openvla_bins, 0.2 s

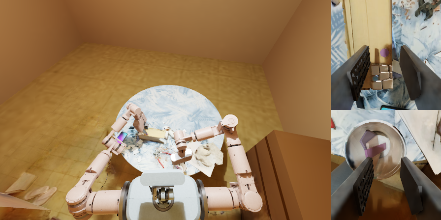R 124 407 1048, 9 60 79, 96 -27 10, 31. L -174 186 1233, 25 65 72, -21 76 -61, 35. Camera 1258, 0 -62 -78

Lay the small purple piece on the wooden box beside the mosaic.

done
